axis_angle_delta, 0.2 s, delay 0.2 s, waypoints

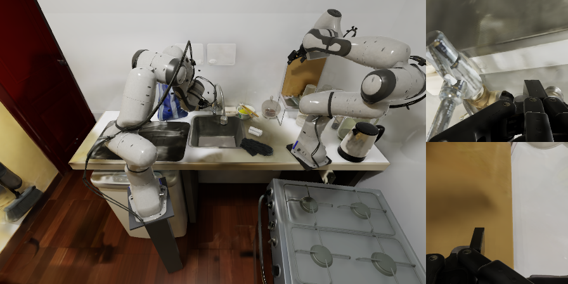R 353 -536 413, 50 -1 -86, 1 100 -1, 89. L 528 7 112, 30 -53 -80, 71 68 -18, 2. Camera -657 363 908, 69 -25 -68, -34 -94 0

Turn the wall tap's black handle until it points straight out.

left position: -1.4 1.3 0.7; rotation: -0.89 0.15 -0.44 0.9; gripper: 0.1
